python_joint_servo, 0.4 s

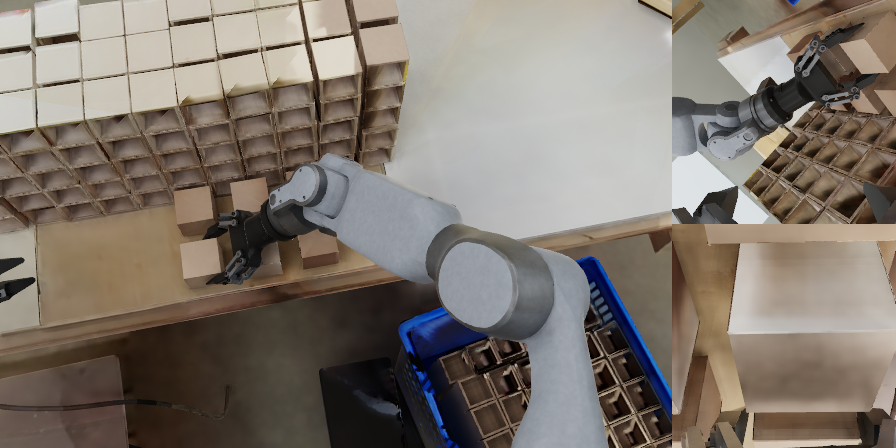R joints -149 -87 66 52 -86 -10 39, 591 119 33, 0 71 -71, -100 -1 -1, 70. L joints -39 -17 90 -67 84 -29 -74, 533 316 274, 29 -91 -30, 60 42 -68, 86. Camera 193 -21 1136, 36 -6 -93, -18 -98 0
right.servo_j([-2.601, -1.513, 1.155, 0.911, -1.494, -0.166, 0.680])
right.gripper.move(0.070)
left.servo_j([-0.673, -0.304, 1.564, -1.164, 1.461, -0.501, -1.288])
left.gripper.move(0.086)

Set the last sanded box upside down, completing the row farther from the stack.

right.servo_j([-2.503, -1.442, 1.196, 1.018, -1.520, -0.122, 0.693])
right.gripper.move(0.071)
left.servo_j([-0.679, -0.304, 1.571, -1.164, 1.458, -0.500, -1.288])
